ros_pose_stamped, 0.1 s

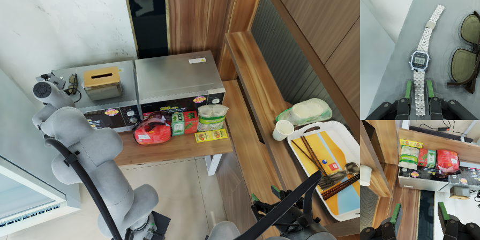R 172 -206 612, 58 44 -69, -68 73 -11, 57. L 357 853 308, 33 45 -83, 79 -61 -2, 22. Camera -88 -41 1331, 48 20 -85, 39 -92 0
right_pose: {position: {x: 0.1725, y: -0.2058, z: 0.6125}, orientation: {x: -0.355, y: 0.847, z: 0.099, w: 0.384}}
right_gripper: {position: 0.0567}
left_pose: {position: {x: 0.3570, y: 0.8534, z: 0.3076}, orientation: {x: -0.859, y: -0.420, z: -0.259, w: 0.138}}
left_gripper: {position: 0.0218}

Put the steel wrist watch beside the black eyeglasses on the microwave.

right_pose: {position: {x: 0.1342, y: -0.2403, z: 0.6124}, orientation: {x: -0.259, y: 0.883, z: 0.083, w: 0.382}}
right_gripper: {position: 0.0564}
left_pose: {position: {x: 0.3560, y: 0.8552, z: 0.3080}, orientation: {x: -0.856, y: -0.426, z: -0.263, w: 0.132}}
left_gripper: {position: 0.0311}
